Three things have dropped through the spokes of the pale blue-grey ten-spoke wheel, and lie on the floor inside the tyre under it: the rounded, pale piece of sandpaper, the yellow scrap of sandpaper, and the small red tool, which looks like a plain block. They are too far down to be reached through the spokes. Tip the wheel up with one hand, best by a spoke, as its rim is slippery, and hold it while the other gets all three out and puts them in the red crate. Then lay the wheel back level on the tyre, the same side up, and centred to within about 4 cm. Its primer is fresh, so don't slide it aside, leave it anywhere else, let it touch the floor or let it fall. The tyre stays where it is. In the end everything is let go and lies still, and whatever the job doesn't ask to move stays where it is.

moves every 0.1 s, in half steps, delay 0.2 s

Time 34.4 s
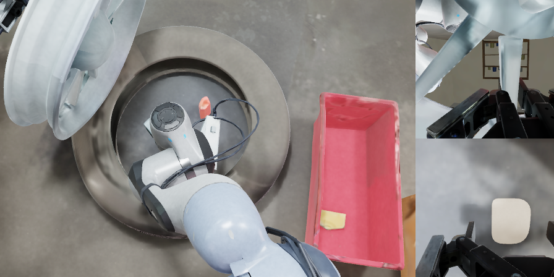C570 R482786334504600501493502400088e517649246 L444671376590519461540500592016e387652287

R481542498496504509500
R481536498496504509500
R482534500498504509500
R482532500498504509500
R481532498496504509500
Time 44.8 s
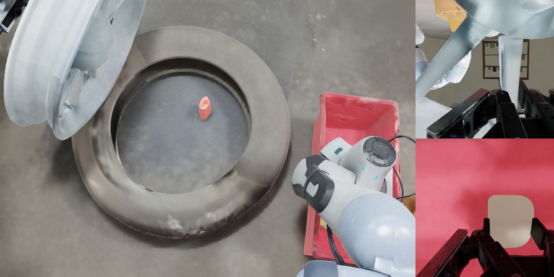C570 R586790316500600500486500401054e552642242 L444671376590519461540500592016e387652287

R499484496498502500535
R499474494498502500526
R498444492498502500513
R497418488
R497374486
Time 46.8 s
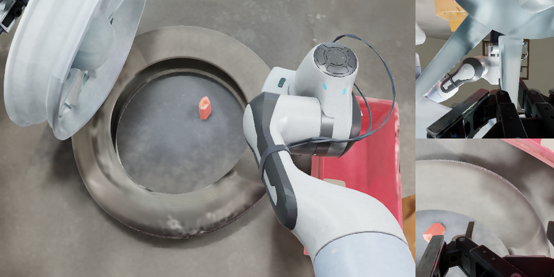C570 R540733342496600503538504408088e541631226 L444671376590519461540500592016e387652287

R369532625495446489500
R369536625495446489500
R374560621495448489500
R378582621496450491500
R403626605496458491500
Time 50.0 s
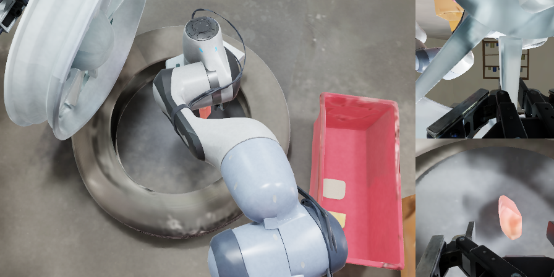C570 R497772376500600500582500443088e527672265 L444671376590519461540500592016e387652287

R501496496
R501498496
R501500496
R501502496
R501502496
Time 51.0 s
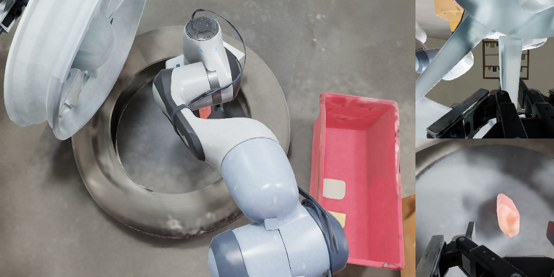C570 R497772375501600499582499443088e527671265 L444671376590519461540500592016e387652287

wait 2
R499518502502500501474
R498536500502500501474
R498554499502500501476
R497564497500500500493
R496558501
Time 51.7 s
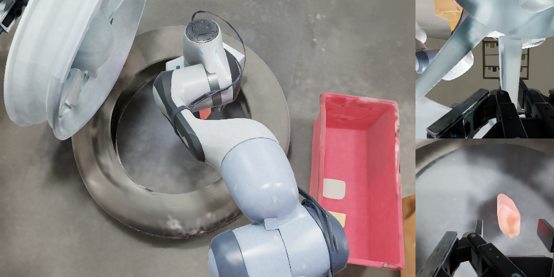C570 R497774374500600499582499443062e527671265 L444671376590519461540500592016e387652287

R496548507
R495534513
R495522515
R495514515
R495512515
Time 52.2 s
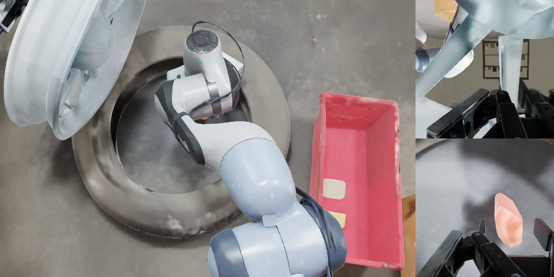C570 R497781372501600498582499443063e527673265 L444671376590519461540500592016e387652287

R495512515
R495512515
R497510513
R496506511
R498502509
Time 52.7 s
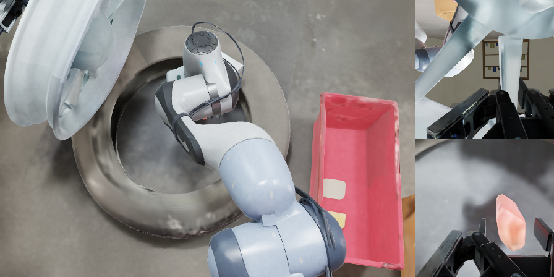C570 R497782373500600499582499443063e527674266 L444671376590519461540500592016e387652287

R499500504
hold
hold
R501498496
R501498496
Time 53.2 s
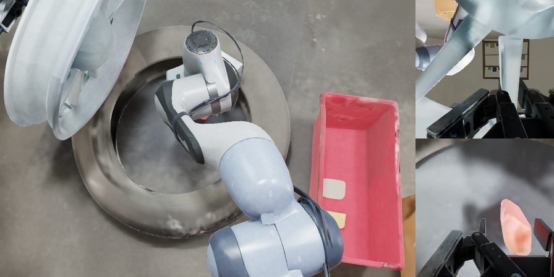C570 R496783375500600500582500443063e526675266 L444671376590519461540500592016e387652287

R501498496
R501498496
R501498496
R501498496
R501498496
R501498496
R501498496
R501498496
R501498498
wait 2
R501498498500500500460
R500498498500500500460
R500498498500500500460
R500498498500500500460
R500498500500502500469
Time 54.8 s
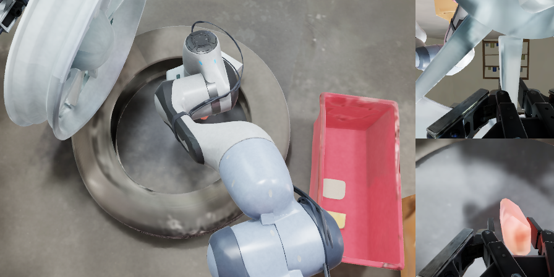C570 R496783374500600499582499443032e526675266 L444671376590519461540500592016e387652287

R500498500500502500469
R500498500500500500469
hold
hold
hold
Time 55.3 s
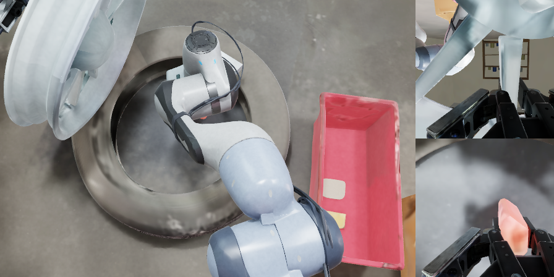C570 R496782374500600499582499443032e527674266 L444671376590519461540500592016e387652287

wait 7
R500482500
R500466500
R500428500
R500396500
R500358498
R500332500
R513322495502506501490
R527322492502510501490
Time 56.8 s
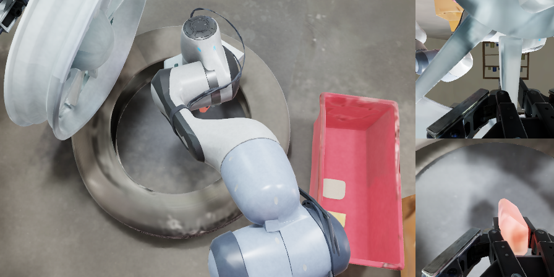C570 R496763374501600499582498443032e528667262 L444671376590519461540500592016e387652287

R565348479501524504490
R597372465499534504490
R630416451499546504490
R652452438499554506490
R661482426499560506490
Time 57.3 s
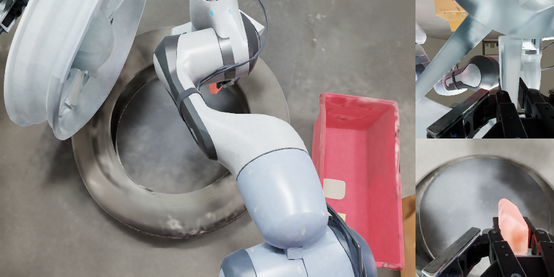C570 R509731371503600501574498432032e533653253 L444671376590519461540500592016e387652287

R661494422500562508490
R657498423502562508490
R653498426504564507490
R650496430506564509490
R649494433508564508490
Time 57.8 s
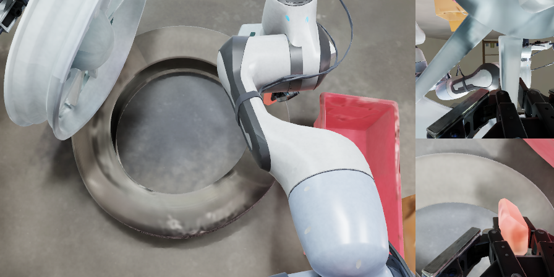C570 R544727358504600497543495410032e542641242 L444671376590519461540500592016e387652287

R649498435508562508490
R650504439508562506490
R639538445510560506490
R629570454510556506490
R589620469510542506490
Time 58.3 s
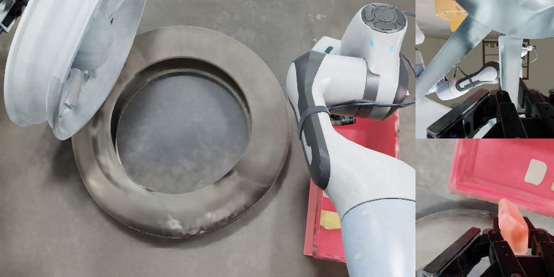C570 R576727344503600496506496400032e549635233 L444671376590519461540500592016e387652287

R558654483508532506490
R522678499508520506490
R505692513507512504490
R499676521505508505490
R500654525505506503490
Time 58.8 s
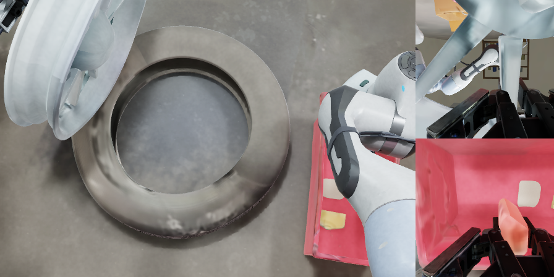C570 R589753337502600497488497401032e553637235 L444671376590519461540500592016e387652287

R502616526507506504490
R502590528509506504490
R504562526509506504490
R505546523507506504490
R505534521507506504490
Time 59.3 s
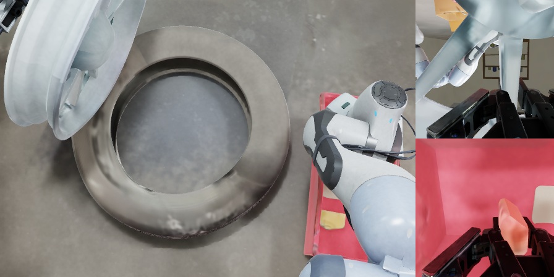C570 R589776337502600497488497401032e555644245 L444671376590519461540500592016e387652287

R505528523507506504490
R505522523509506504490
R505518523509504504490
R505514523507504504490
R503512522507504503490
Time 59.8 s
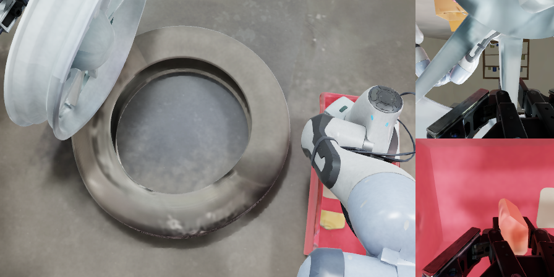C570 R589779337502600497487497401032e555646247 L444671376590519461540500592016e387652287

R503512522507504503490
R505512521507504503490
R505512519505504503490
R505510513
R505506511
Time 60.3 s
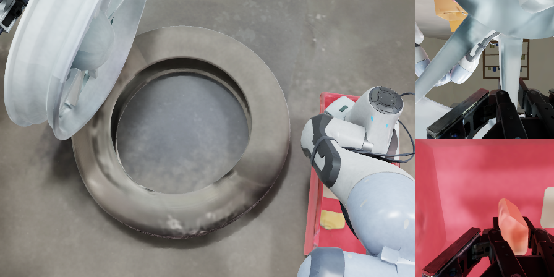C570 R589780338501600499486499401032e556647247 L444671376590519461540500592016e387652287

R502502508
R501498504
hold
hold
R499498496
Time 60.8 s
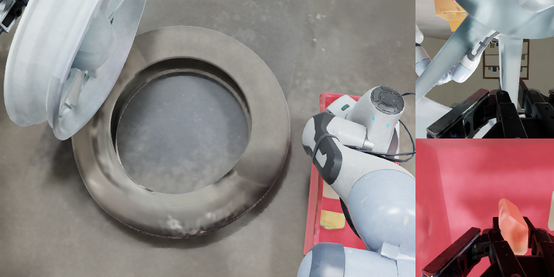C570 R589781340500600500485500401032e556648249 L444671376590519461540500592016e387652287

R499498496
R499498496
R499498496
R499498496
R499498496
R499498496
R499498496
R499498496
R499498496
R499498496
R499498496
R499496496500500500540 L513502495501500504490
R497494497500500500540 L526506488504500509490
R497482497500500500540 L554512475508502519490
R497472497500500500540 L577518462513502528490
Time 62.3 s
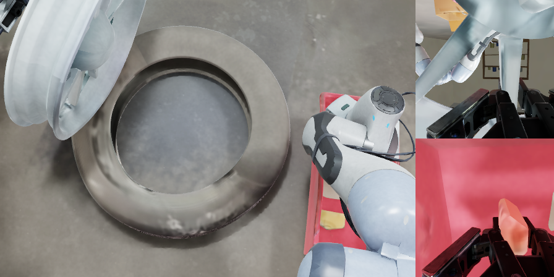C570 R589781340500600500485500401042e556648248 L445671376590519461540500592017e388651286

R497438497500500500534 L604532445520502541490
R499408494500500500521 L617544430523502548490
R499362494500500500508 L621558421526500551490
R501326494 L614566416529500553490
R504304493 L601576415529500553490
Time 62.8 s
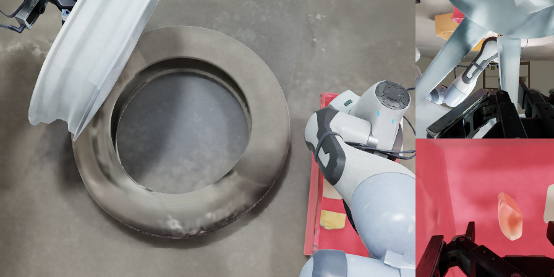C570 R589771341499600500486500401088e555643243 L466676372583542462541502591017e397645280

R508298492 L588578418529502553490
R513326493499500494500 L575582423528502551490
R515358494496500493500 L564582430528502551490
R518406496496502491500 L552582439528502549490
R520440499496502491500 L541578445528502549490
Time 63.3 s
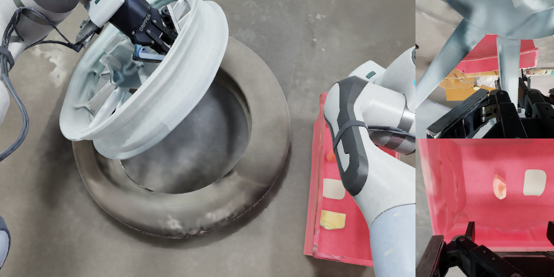C570 R587734340496600502487501401088e553634231 L493695360563572470541502591017e410637268

R521474501496504491500 L528570454527502547490
R521492501496504491500 L520560463527502545490
R520502499496504491500 L510550473526502541490
R520502499496504491500 L508540480526502539490
R520502499496504491500 L501530487523502536490
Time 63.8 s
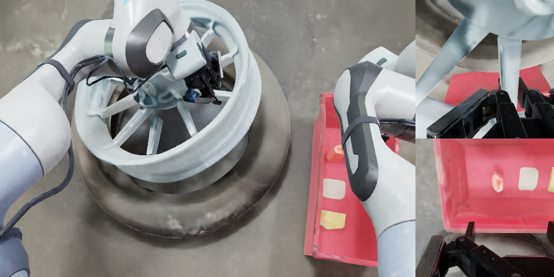C570 R587726340496600502487501401088e552632227 L509720350537591481541503591017e419637264

R520502499496504491500 L500520492522502534490
R515502503496504493500 L495508497521502530490
R511502504497504495500 L494498499521502528490
R505504505 L491486504520502524490
R502504508 L491476506519502522490
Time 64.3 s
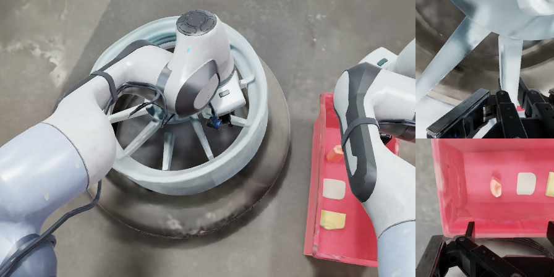C570 R589725339499600500486500401088e552632228 L514740346517598489541503591017e427642266

R499506506 L490464510517502519490
R499504506 L489456515516502517490
R499502504 L490448517516502515490
L490444517515502513490
L491442516515504511490
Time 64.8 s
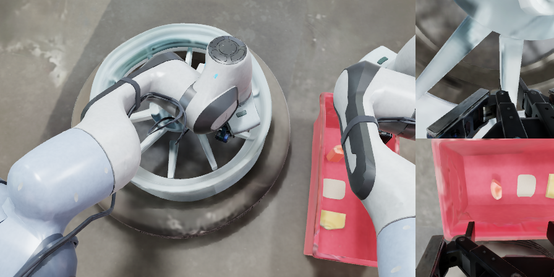C570 R589726340500600500485499401088e553633229 L516750344506600494540503592017e432645267

L495446513513504511490
L494458512512504509490
L492470508510504508490
L487486505510504506490
L484504502507506504490
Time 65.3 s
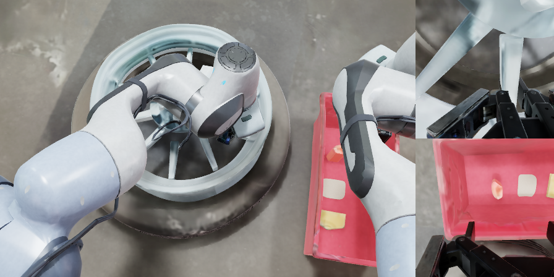C570 R589726340500600499485499401088e552633229 L515750344502600497539502592016e433645267

L484504502507506504490
L484502502507506504490
L484502502507506504490
L484502502507506504490
L484502502507506504490
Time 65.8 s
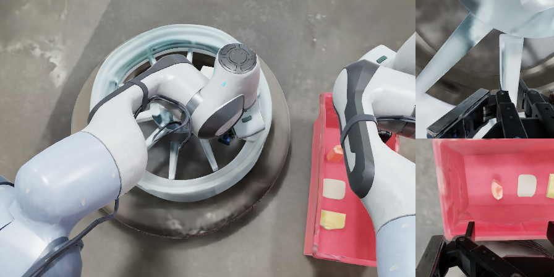C570 R589726340500600499485499401088e552633229 L516751344503600497539502592016e433645267

L484502502507506504490
L484502502507506504490
L484502502507506504490
L484502502507506504490
L484502502507506504490
L484502502507506504490
L484502502507506504490
L484502502507506504490
L484502502507506504490
L484502502507506504490
L484502502507506504490
L484502502507506504490
L484502502507506504490
L484502502507506504490
L484502502507506504490
L484502502507506504490
L484502502507506504490
L484500502507506504490
L484500502507506504490
L484502502507506504490
L484502502507506504490
L484502502507506504490
L484502502507506504490
L484502502507506504490
L484502502507506504490
L492498502505502503540
L500496500500500500540
L500486500500500500540
L493476496499502502540
L488444494497502503528
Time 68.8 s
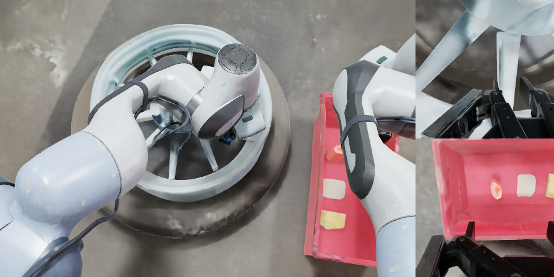C570 R589726340500600499485499401088e552633229 L517750345504600498539500592042e433645267

L484416493497502505514
L477368489495502505500
L472330484496502507500
L445310476497502507500
L421308469497502507500
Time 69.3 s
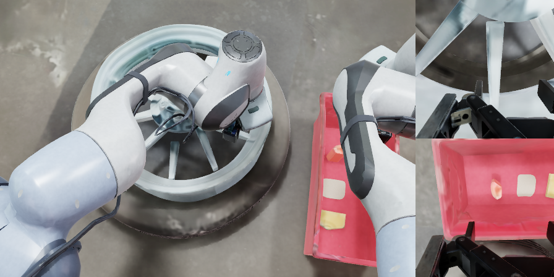C570 R589726340500600499485499401088e552633229 L520736347505600498538499592070e431643265

L375340457497502507500
L340372447495504505500
L331414443495504505500
L330448439493506506500
L357474441496506507500
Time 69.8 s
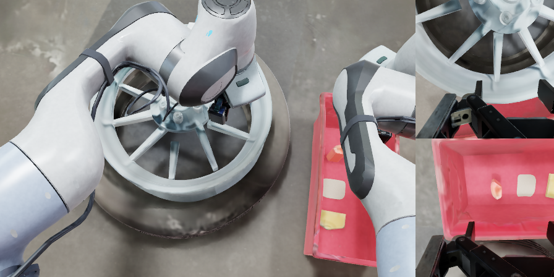C570 R589726340500600499485499401088e552633229 L506705344506600500537498593070e423635256

L384488443496508507500
L418498449495508505500
L441504458495508505500
L454506468495506505500
L459506473495506505500
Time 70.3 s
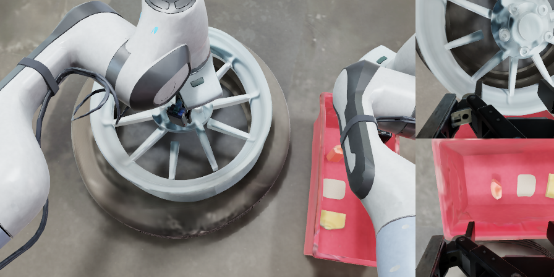C570 R589726340500600499485499401088e552633229 L492700340505600499537499593070e413629248

L461504474497506505500
L462504476497506503500
L464502478497506503500
L469500481
L480498486
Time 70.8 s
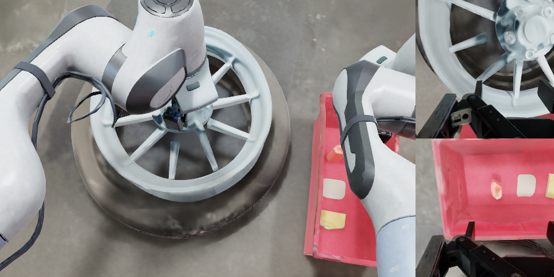C570 R589726340500600499485499401088e552633229 L489701338503600498539501592070e412628246

L494498493
L501500498
L507502503
L507504504
L507502504
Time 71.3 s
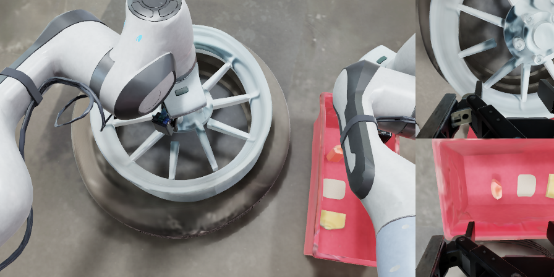C570 R589726340500600500485500401088e552633229 L486700336503600497540501592070e410627243

L507502504
L507502504
L507502504
L507502504
L505502505
L505502505
L505500505
L505498505
L505496505
L503498503
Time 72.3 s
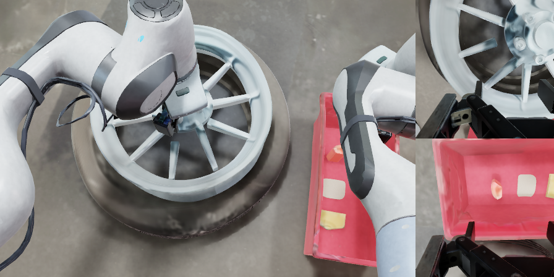C570 R589726340500600500485500401088e552633229 L486701336503600497540502592070e410627244

L500498502
hold
hold
hold
hold
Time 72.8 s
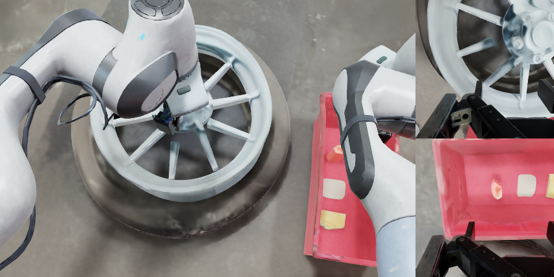C570 R589726340500600500485500401088e552633229 L487701336503600497540501592070e411627244

hold
hold
hold
hold
hold
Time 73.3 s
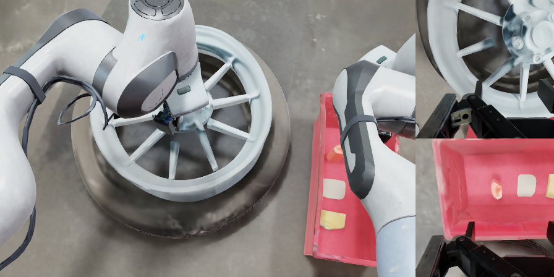C570 R589726340500600500485500401088e552633229 L487701336503600497540501592070e411627244

hold
hold
hold
hold
hold
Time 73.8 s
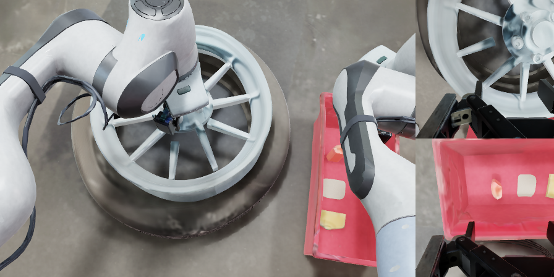C570 R589726340500600500485500401088e552633229 L487701336503600497540501592070e411627244

done
